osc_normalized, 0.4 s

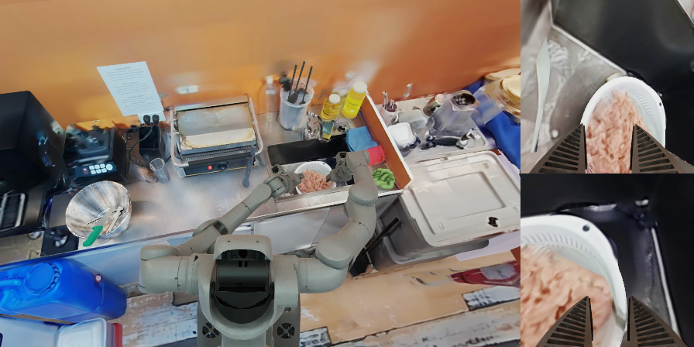R 619 -431 67, 29 4 -96, 7 -100 -2, 46. L 583 -238 123, 51 -41 -76, 36 -70 62, 57. Camera -161 -30 1450, 51 -1 -86, 1 -100 2

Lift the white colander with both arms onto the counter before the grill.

[0.001, 0.000, -0.001, -0.010, -0.002, 0.007, 0.41, -0.005, 0.000, 0.000, 0.000, 0.000, 0.000, 0.03]
